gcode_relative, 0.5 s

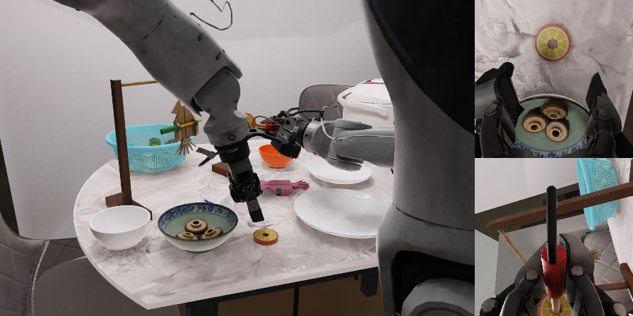R 489 -128 166, 100 5 -1, -2 27 -96, 7. L 301 86 73, -14 -27 -95, -87 49 -1, 72. Camera -193 560 407, 71 -63 -32, -66 -75 0

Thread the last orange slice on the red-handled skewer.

T1 G91 G1 X0.0 Y0.0 Z0.0 A0.0 B0.0 C0.0 S0.0
T2 G91 G1 X-2.8 Y-2.9 Z-9.4 A1.1 B-0.2 C-0.4 S71.6
